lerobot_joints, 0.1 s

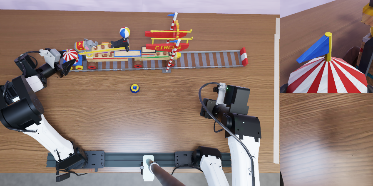R joints -9 52 46 -59 0 0, 205 -282 168, 42 -6 -91, -16 -99 -1, 70. L joints 28 124 61 21 67 40, 454 328 85, 70 -67 -25, -69 -73 0, 62. Camera 40 21 912, 28 -2 -96, 0 -100 2
{"right_j1.pos": -9.5, "right_j2.pos": 51.6, "right_j3.pos": 45.7, "right_j4.pos": -59.3, "right_j5.pos": 0.1, "right_j6.pos": 0.4, "right_grip.pos": 73, "left_j1.pos": 28.3, "left_j2.pos": 124.1, "left_j3.pos": 60.9, "left_j4.pos": 20.5, "left_j5.pos": 67.3, "left_j6.pos": 40.3, "left_grip.pos": 65}

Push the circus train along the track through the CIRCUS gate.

{"right_j1.pos": -9.5, "right_j2.pos": 51.6, "right_j3.pos": 45.7, "right_j4.pos": -59.3, "right_j5.pos": 0.1, "right_j6.pos": 0.4, "right_grip.pos": 72, "left_j1.pos": 24.2, "left_j2.pos": 122.0, "left_j3.pos": 55.2, "left_j4.pos": 30.5, "left_j5.pos": 62.5, "left_j6.pos": 32.9, "left_grip.pos": 59}
